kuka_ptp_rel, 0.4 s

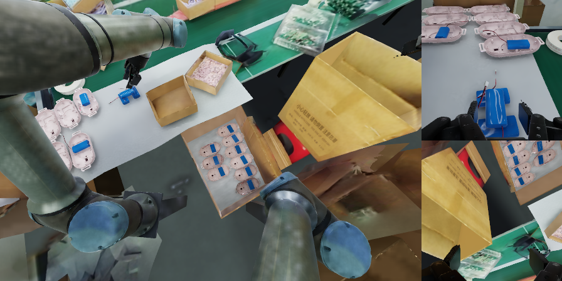R joints 44 -127 110 -95 -70 -40, 374 -368 436, 49 0 -87, 2 100 1, 88. L joints 77 -54 85 -84 -58 36, 575 463 82, -38 64 -67, 86 51 0, 56. Camera 110 5 646, 32 5 -95, 7 -100 -3

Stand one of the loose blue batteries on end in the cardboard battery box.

L: PTP_REL {A1 0.98, A2 1.88, A3 2.31, A4 -4.58, A5 -0.47, A6 0.35}
